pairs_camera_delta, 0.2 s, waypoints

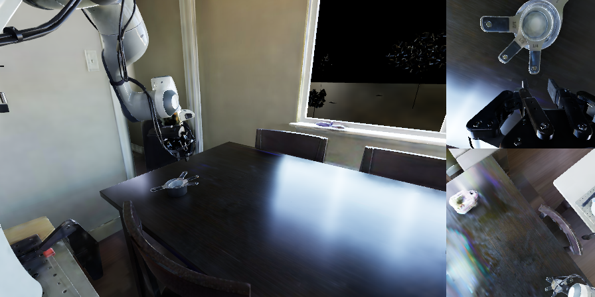R -178 42 942, 13 88 46, -95 -1 30, 36. Camera 478, -1 -94 -33

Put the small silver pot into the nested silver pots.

position x=-6 y=-3 z=-12 rotation rx=-1.0 ry=-0.2 rz=+0.7 grip=+1
